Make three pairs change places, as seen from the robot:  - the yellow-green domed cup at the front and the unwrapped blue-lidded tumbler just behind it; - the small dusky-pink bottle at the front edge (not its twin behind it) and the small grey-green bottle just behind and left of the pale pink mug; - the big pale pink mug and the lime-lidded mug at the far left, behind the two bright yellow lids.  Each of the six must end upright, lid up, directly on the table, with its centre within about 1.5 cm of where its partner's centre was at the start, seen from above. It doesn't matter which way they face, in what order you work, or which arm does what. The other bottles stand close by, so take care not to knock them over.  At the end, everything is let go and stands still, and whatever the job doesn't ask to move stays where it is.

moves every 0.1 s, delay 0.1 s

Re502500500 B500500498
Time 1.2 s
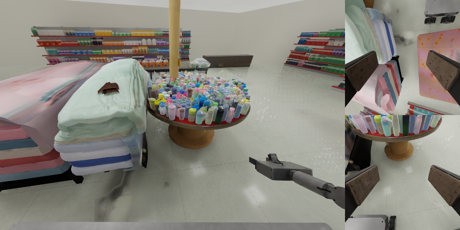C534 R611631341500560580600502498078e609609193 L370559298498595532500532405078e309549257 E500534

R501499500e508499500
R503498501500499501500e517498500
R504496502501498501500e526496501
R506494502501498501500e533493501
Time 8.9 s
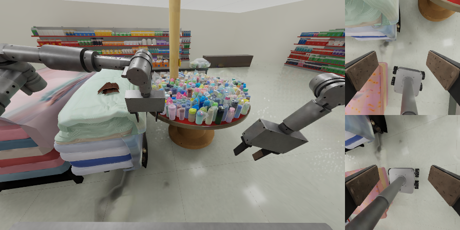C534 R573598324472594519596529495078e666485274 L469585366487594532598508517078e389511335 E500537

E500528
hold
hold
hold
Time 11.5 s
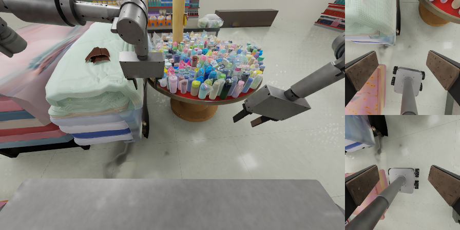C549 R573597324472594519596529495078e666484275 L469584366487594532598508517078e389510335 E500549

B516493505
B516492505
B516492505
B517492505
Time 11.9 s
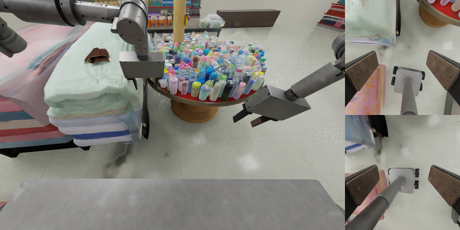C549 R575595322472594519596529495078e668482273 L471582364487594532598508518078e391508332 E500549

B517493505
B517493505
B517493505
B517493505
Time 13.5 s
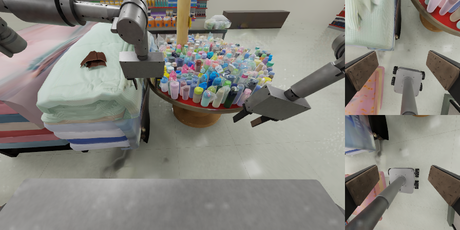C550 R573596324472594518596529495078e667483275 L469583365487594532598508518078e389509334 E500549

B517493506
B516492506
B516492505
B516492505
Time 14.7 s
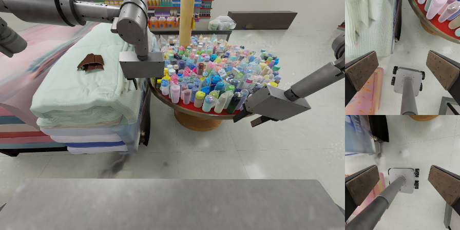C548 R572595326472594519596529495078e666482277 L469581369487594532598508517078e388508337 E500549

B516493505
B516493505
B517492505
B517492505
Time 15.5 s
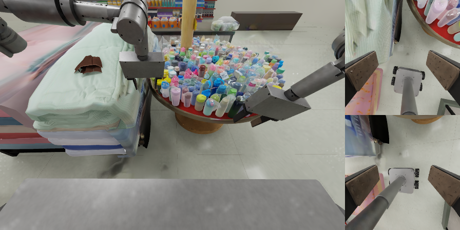C549 R573591322472594519596529495078e666478273 L469577364487594532598508518078e389504332 E500549

B516492505
B517492505
B517492505
B517493505
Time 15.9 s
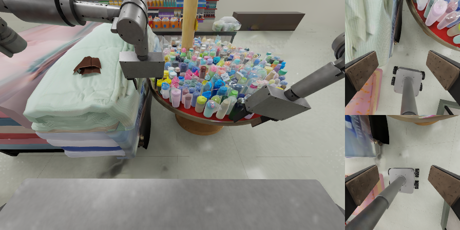C549 R572596325472594518596529496078e666483277 L468582367486594532598508518078e388509334 E500549

B517493505
B516493505
B516493506
B516492505
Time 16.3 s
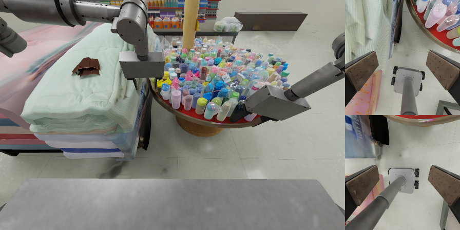C549 R573598323472594519596529495078e666485274 L469584365487594532598508518078e389511333 E500549

B517492505
B517492505
B517493505
B517493505
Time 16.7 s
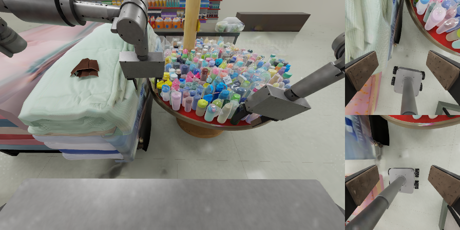C549 R576593322472594519596529495078e670480272 L473580364487594532598508517078e393506333 E500549

B516493505
B516492505
B516492505
B517492505
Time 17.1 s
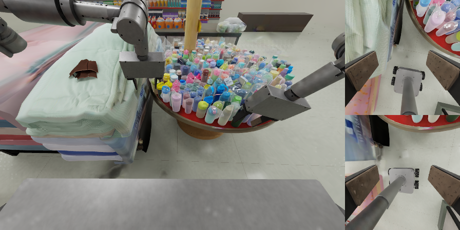C549 R574597324472594518596529496078e668484276 L470583366486594532598508518078e390510334 E500549

B517493505
B517493505
B517493505
B517493505
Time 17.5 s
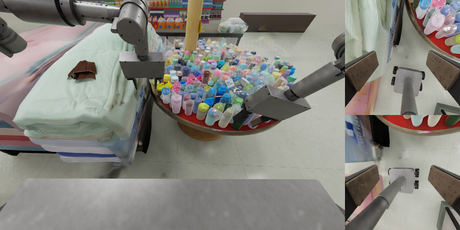C549 R574595320472594519595529494078e668482270 L471581363487594532598508517078e391508332 E500549

B516492505
B516492505
B516492505
B517493505
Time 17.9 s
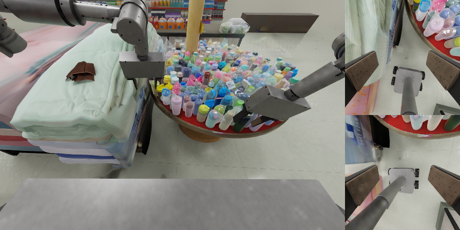C549 R574597324472594519596529495078e668484275 L471584367487594532598508517078e390510335 E500549

B517493505
B517493505
B517493505
B516492505
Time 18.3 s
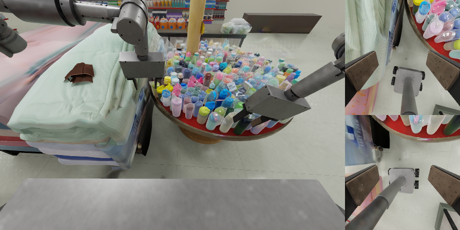C549 R575596326472594519596529495078e669483277 L471582368487594532598508517078e391509337 E500549

B516492505
B516492505
B517493505
B517493505
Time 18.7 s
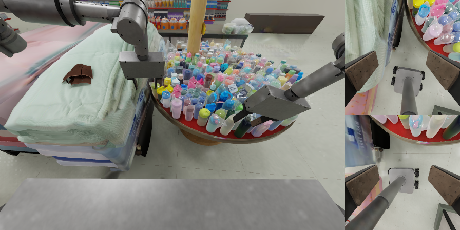C549 R574597325472594519596529495078e667484276 L470584367487594532598508517078e390510336 E500549

B517493505
B517492506
B516492505
B516492505
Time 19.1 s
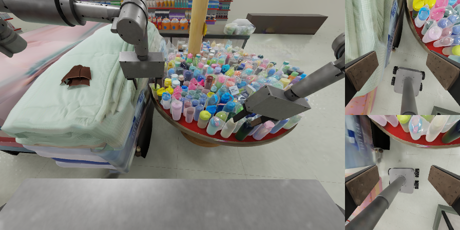C548 R573597325472594519596529495078e667484275 L469583367487594532598508517078e389510336 E500549

B516493505
B516493505
B517493505
B517493505
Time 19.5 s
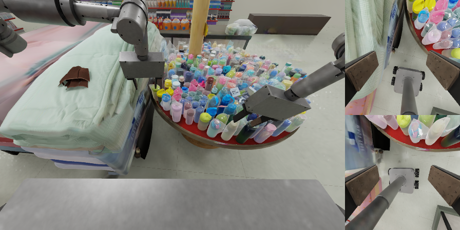C549 R573596324472594519596529495078e667483275 L469583367487594532598508517078e389509335 E500549

B517492505
B517492505
B516492505
B516493505
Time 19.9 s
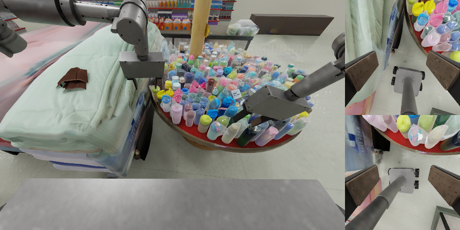C549 R571598326472594518596529495078e665485277 L467585368487594532598508518078e387511336 E500549

B516493505
B517493505
B517492505
B517492505
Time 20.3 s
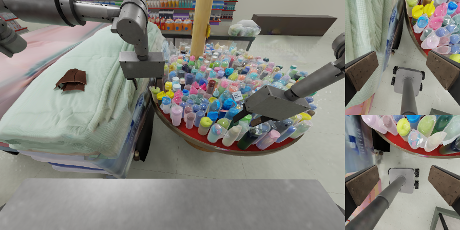C549 R571597329472594519596529495078e664483279 L467583371487594532598508517078e387510340 E500549

B517492505
B516493505
B516493505
B516493506
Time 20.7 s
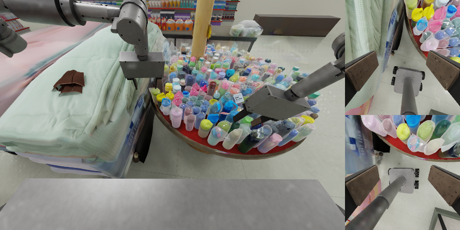C549 R573596327472594519596529495078e666482278 L469582369487594532598508518078e389509337 E500549

B516493505
B517492505
B517492505
B517492505
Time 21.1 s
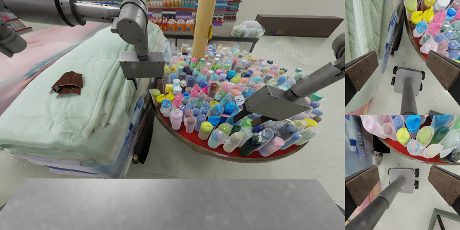C549 R573597327472594518596529496078e667484279 L469583369486594532598508518078e390510337 E500549

B517492505
B516493505
B516493505
B516493505
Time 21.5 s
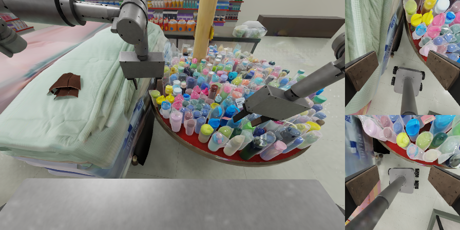C548 R574596327472594518596529496078e668483278 L470583368486594532598508518078e390509336 E500549

B516493505
B517492505
B517492505
B517492506
